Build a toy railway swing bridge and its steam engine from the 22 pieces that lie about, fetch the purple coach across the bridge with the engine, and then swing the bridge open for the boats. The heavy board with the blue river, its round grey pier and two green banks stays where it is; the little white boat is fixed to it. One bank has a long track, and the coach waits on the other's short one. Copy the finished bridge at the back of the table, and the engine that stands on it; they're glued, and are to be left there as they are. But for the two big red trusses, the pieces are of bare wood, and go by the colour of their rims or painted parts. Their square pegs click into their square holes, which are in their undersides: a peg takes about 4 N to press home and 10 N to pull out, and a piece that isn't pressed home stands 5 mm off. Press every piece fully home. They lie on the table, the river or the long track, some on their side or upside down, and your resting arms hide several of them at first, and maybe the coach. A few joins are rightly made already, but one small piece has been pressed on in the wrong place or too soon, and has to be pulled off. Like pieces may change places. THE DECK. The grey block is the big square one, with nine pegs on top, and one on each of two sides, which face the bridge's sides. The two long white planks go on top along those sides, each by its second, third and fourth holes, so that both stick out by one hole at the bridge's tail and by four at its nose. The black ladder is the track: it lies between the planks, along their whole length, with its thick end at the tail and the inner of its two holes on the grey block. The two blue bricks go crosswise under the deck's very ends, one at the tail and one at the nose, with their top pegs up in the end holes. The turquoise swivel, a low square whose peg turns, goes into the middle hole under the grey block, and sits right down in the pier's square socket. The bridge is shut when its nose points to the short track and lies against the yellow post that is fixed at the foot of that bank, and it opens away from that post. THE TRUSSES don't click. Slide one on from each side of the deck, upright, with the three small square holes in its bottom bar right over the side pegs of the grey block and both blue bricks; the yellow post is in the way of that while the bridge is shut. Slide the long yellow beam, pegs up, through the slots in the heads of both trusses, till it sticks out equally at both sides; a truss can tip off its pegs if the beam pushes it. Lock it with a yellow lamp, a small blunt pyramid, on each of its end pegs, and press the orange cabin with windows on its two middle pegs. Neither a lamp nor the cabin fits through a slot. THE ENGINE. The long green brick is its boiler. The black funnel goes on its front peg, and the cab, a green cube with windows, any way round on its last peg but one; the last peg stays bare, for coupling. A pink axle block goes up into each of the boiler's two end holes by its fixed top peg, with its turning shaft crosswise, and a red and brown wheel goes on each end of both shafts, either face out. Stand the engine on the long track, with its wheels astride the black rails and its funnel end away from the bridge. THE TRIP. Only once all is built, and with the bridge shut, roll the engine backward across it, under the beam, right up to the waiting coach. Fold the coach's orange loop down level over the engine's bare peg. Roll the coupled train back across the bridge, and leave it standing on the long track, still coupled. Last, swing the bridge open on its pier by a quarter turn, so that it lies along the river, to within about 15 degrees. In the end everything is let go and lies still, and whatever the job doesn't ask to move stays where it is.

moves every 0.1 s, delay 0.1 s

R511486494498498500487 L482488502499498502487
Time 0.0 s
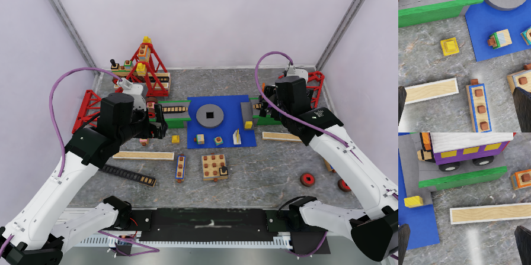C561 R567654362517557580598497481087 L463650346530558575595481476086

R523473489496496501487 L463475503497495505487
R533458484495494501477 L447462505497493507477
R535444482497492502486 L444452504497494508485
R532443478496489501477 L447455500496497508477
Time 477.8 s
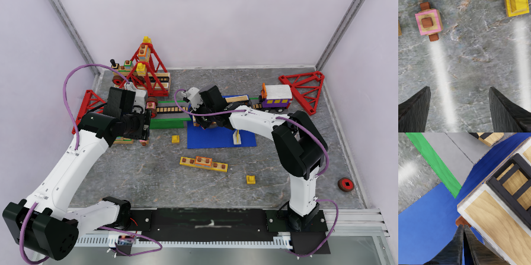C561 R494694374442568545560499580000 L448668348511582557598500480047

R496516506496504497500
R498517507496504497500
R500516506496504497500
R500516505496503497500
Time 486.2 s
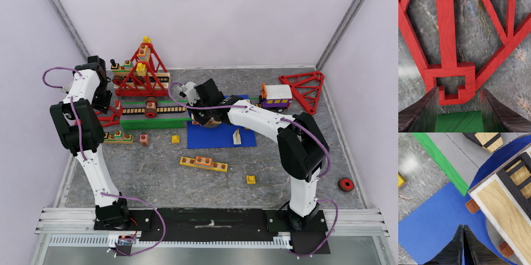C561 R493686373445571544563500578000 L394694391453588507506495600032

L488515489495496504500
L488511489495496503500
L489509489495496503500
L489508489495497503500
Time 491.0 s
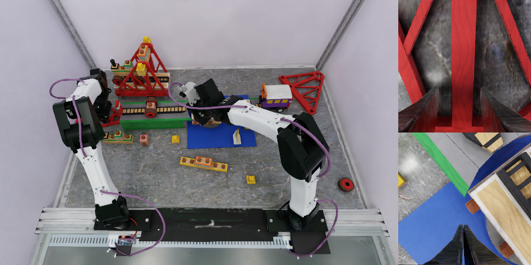C561 R493686373445571544563500578000 L388709388450587500501501600032

L501498501
L501498501
L501498501
L501498501
L501498501
L501498501
L501498501
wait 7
L501498502
L501497503500501500500
L501497503500501500473
L501499502500501500473
L501502499499501500483
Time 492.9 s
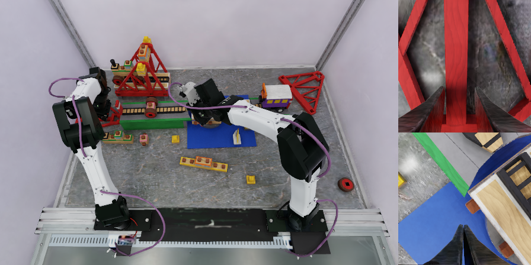C561 R493686373445571544563500578000 L388708389450586501501500600019

L501503499499500500491
L501503498499500500491
L500503498499500500491
L500503499
L500503499
L500503498
L500503498
L500503498
L500503498
L500503498
L500502498
L500502498
L500502498
L500502498
L500502498
L500502498
L500502498
L501502498
L500502498
L500502499
L501502499
L500502499
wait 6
R515497496499504500500 L502492500
R529494492498508499500 L504482500
R543491488497512498500 L504472502501500500490
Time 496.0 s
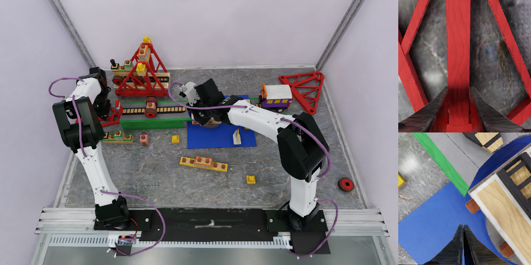C561 R493687372445571544563501578000 L388708389450586500501500600016

R537486490498511499500 L504472502
R542480492499513500500 L504461504
R545482489499514499500 L503451507504500501490
R553488482496516497500 L502440509506500501490
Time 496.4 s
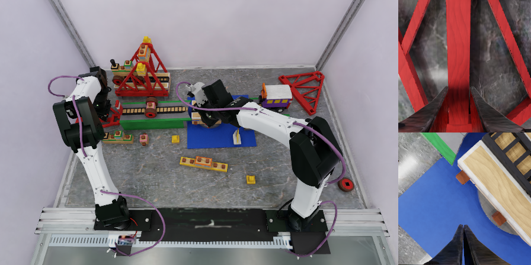C561 R502684369449572547569501572000 L389705386451587496501505600016

R543491485497513497500 L501446512507500502490
R543490486497514498500 L501446510507500502490
R546493484496514497500 L502445506507500501490
R554495480494516497500 L501439506507500501490
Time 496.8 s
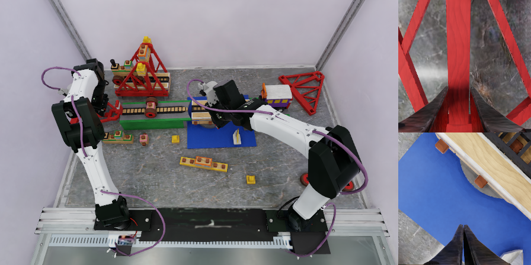C561 R512680366455573552576502564000 L389696387451587496502506600016

R545495485496513497500 L501448506508499502490
R545493484496513497500 L501450505509499501490
R546495482496514497500 L501456501509499501490
R553497478494515496500 L500450501511499501490
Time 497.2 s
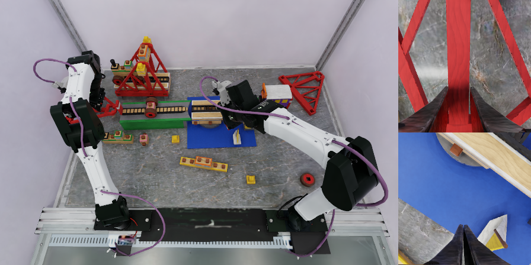C561 R522676362461574555583503556000 L389688387451587496502505600016

R545498482495513496500 L499450506513499501490
R545497482495513496500 L500443507516499501490
R546499479494514496500 L502437507518499501490
R553500475493515496500 L504433505519499501490
